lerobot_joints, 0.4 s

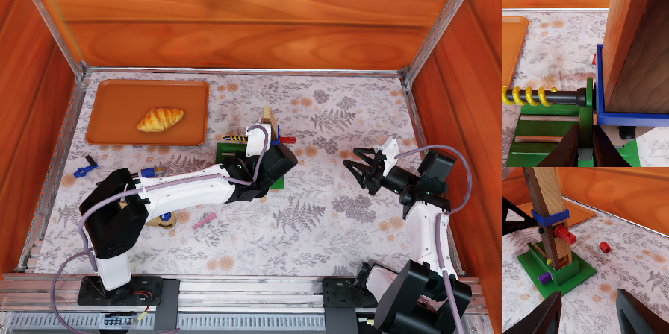R joints -23 61 34 -13 -69 -38, 288 -266 212, 64 73 -24, 75 -66 -2, 42. L joints -61 105 76 -22 -45 -42, 334 -31 169, 83 -5 -55, -4 -100 3, 8. Camera -146 5 957, 48 -2 -88, 0 -100 3
{"right_j1.pos": -23.4, "right_j2.pos": 61.4, "right_j3.pos": 33.9, "right_j4.pos": -13.1, "right_j5.pos": -68.6, "right_j6.pos": -37.9, "right_grip.pos": 46, "left_j1.pos": -60.7, "left_j2.pos": 105.1, "left_j3.pos": 76.3, "left_j4.pos": -21.6, "left_j5.pos": -44.8, "left_j6.pos": -42.3, "left_grip.pos": 9}

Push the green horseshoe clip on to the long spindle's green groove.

{"right_j1.pos": -23.4, "right_j2.pos": 61.4, "right_j3.pos": 33.9, "right_j4.pos": -13.1, "right_j5.pos": -68.6, "right_j6.pos": -37.9, "right_grip.pos": 46, "left_j1.pos": -60.8, "left_j2.pos": 105.6, "left_j3.pos": 76.5, "left_j4.pos": -20.8, "left_j5.pos": -45.1, "left_j6.pos": -42.0, "left_grip.pos": 23}
